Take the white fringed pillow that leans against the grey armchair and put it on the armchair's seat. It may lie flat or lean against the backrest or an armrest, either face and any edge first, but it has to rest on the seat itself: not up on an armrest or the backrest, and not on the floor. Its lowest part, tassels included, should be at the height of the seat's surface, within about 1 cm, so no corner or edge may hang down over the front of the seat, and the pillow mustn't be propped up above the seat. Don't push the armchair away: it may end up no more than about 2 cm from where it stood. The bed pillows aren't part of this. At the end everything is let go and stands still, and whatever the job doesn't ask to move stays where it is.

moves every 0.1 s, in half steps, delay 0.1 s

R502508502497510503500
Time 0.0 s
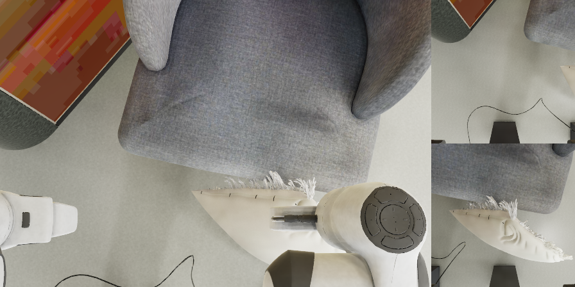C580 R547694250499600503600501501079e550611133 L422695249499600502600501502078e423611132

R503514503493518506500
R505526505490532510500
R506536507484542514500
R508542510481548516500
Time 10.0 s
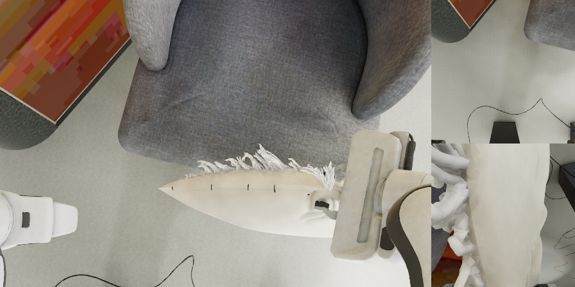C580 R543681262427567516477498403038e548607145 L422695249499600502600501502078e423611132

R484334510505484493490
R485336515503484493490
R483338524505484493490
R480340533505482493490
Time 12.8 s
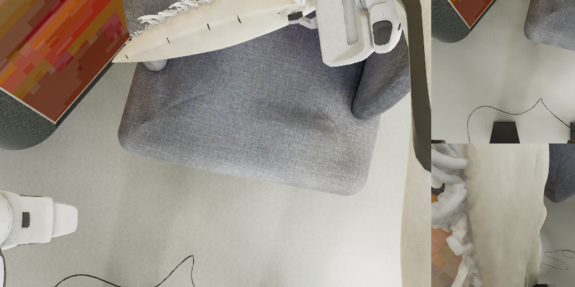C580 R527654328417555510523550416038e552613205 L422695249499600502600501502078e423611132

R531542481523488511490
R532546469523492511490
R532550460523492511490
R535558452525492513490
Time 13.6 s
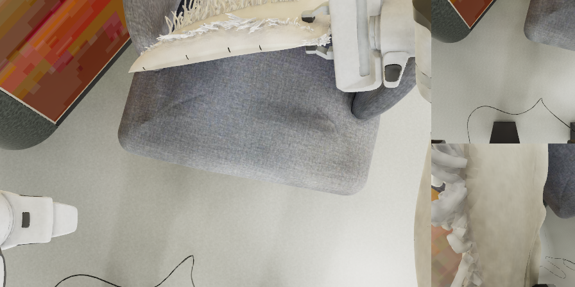C580 R537673323411544513523568431038e555614206 L422695249499600502600501502078e423611132

R523540444519498510490
R524540440519498510490
R523544436521498512490
R524552431523498511490
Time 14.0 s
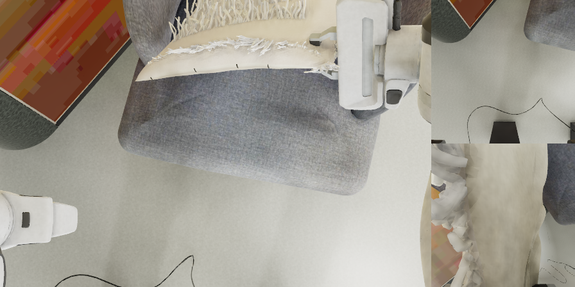C580 R541683318409538516520575437038e556614206 L422695249499600502600501502078e423611132

R518536441519498510490
R519538443519498510490
R517544445519498512490
R520554442521498514490
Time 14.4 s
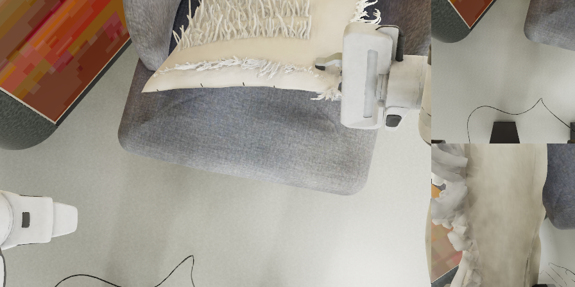C580 R545692312407533519517581444038e558614206 L422695249499600502600501502078e423611132

R517542454519498512490
R515548456519498512490
R515552456521498512490
R517562454521498514490
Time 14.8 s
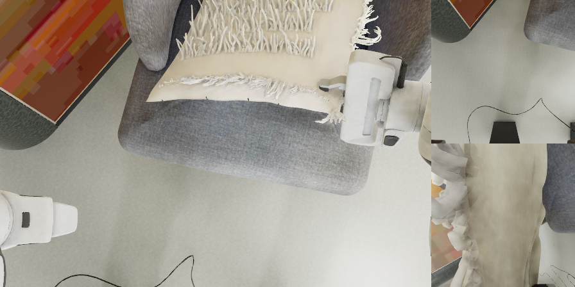C580 R548702306406527521513586451037e560616207 L422695249499600502600501502078e423611132

R512548461519498512490
R512552463519498512490
R512558461519498512490
R516566458521498514490
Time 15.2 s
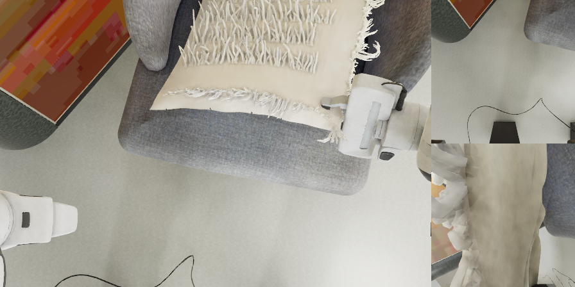C580 R551712301405521523509591459037e563619211 L422695249499600502600501502078e423611132

R511552465519498512490
R513558465519498514490
R511558467519498512490
R510558469519498512490
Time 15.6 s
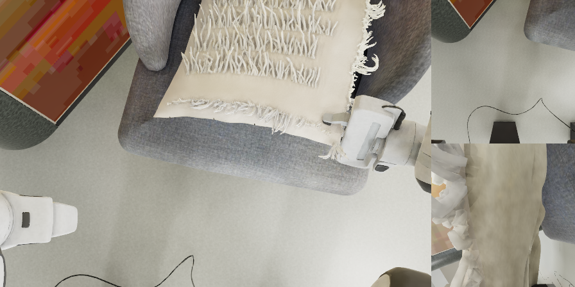C580 R553722296404514524505594467037e567623217 L422695249499600502600501502078e423611132

R508554472517498513490
R506538480514498509490
R505530485512498508490
R502524491510498508490
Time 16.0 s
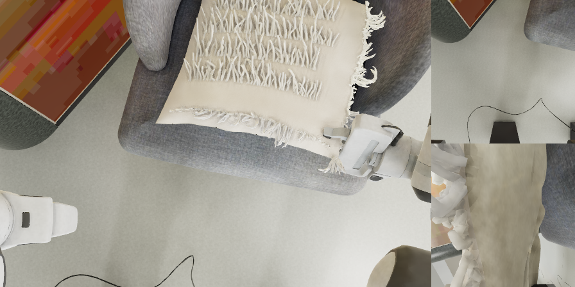C580 R555730292404507526501597474037e570629221 L422695249499600502600501502078e423611132

R503520493509498506490
R501518494509498506490
R501516494509496506490
R501514496508496507490
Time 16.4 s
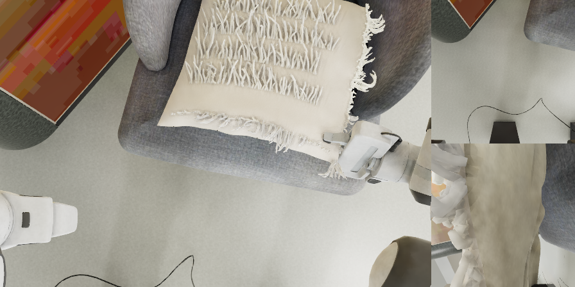C580 R556734291404505526499598478037e572632224 L422695249499600502600501502078e423611132

R501514496508496507490
R499514496508498507490
R499508496507498505490
R497502497505498503490
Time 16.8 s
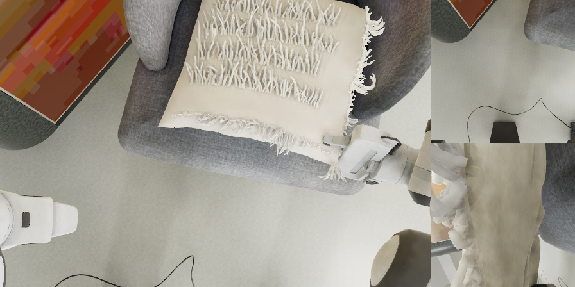C580 R556737290403502526497598480037e573634225 L422695249499600502600501502078e423611132

R498496498
R496494501
R496494501
R496494501
R496494501
R498494498
R498494498
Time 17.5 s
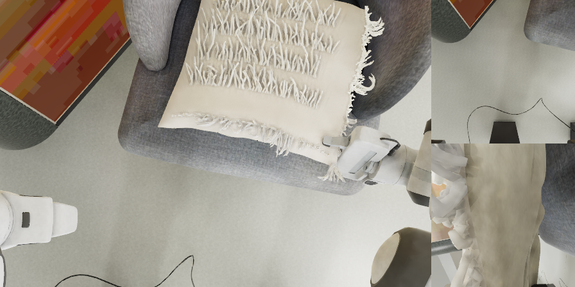C580 R556738290403502526497598481037e574635226 L422695249499600502600501502078e423611132

R500494498
R500502498500498490540
R502512498497498478540
R500528498492498463539
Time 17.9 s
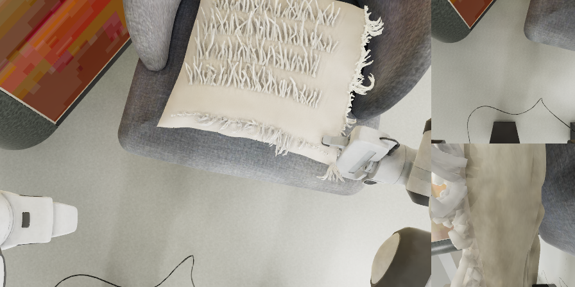C580 R556738290403502526497598481049e573635226 L422695249499600502600501502078e423611132

R497542495487498450518
R494548491486496444500
R493548487483498440500
R494548483481498441500
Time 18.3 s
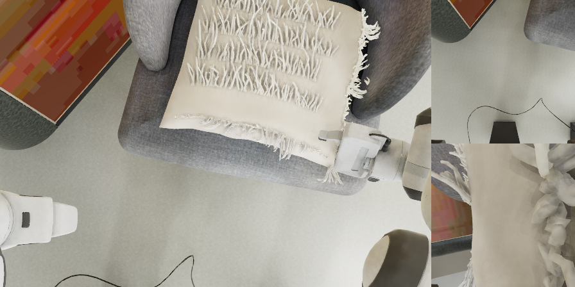C580 R556745292406521525516596479079e570633226 L422695249499600502600501502078e423611132

R500546480481500439500
R506540478481500441500
R510536478482502443500
R535520470484502454500
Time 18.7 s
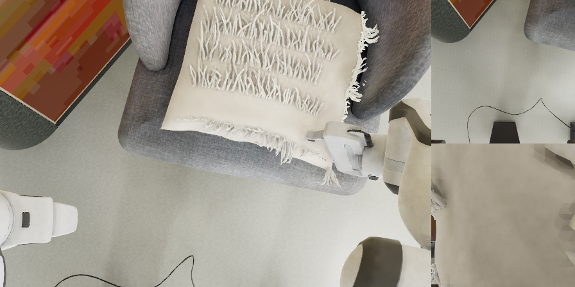C580 R555753293415547522541587473079e563630225 L422695249499600502600501502078e423611132

R558506465487502466500
R593476458489504476500
R618454450490504482500
R624418449491506486500
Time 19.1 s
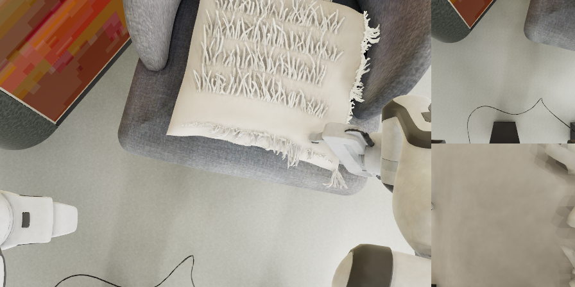C580 R561754291422559520553580471079e561627223 L422695249499600502600501502078e423611132

R618390450492506491500
R578408461495504495500
R539436471495504495500
R508470480493502495500
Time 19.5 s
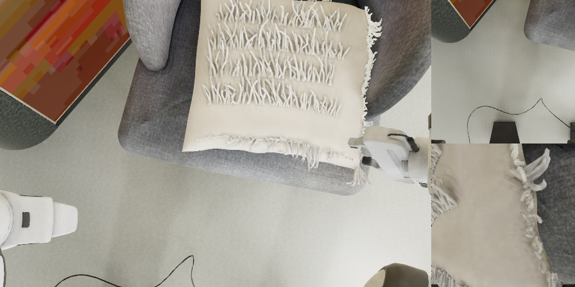C580 R578742287424561521555578470079e565622216 L422695249499600502600501502078e423611132

R493492479491500496500
R492500479491500496500
R496500480493502495500
R499498486495502495500
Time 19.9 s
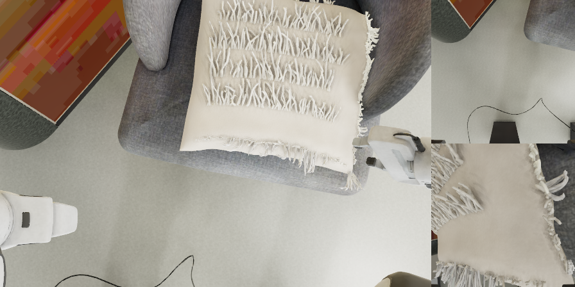C580 R578740286423561520555578469079e565621214 L422695249499600502600501502078e423611132

R502496491
R505496495
R503496497
hold
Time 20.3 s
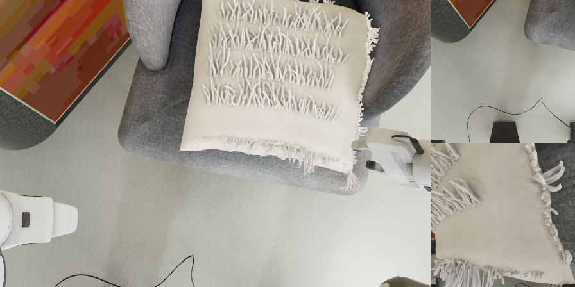C580 R578740284425563519556576467079e564620213 L422695249499600502600501502078e423611132

hold
hold
R500504502
hold
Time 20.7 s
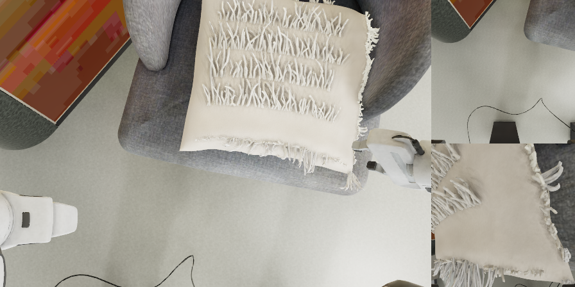C580 R578739284425563519556576467079e564619212 L422695249499600502600501502078e423611132

hold
hold
hold
hold
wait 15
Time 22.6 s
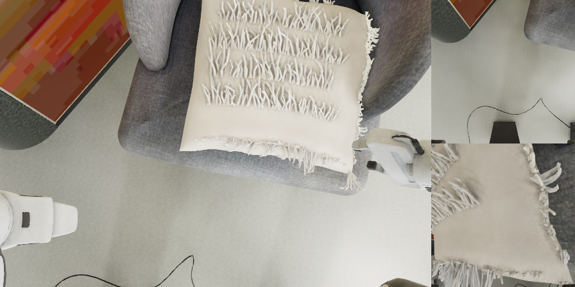C580 R578740284425564519556576467079e564619212 L422695249499600502600501502078e423611132

hold
hold
hold
hold
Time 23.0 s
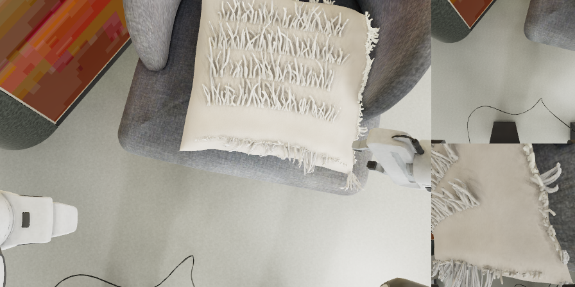C580 R578740284425564519556576467079e564620213 L422695249499600502600501502078e423611132

done
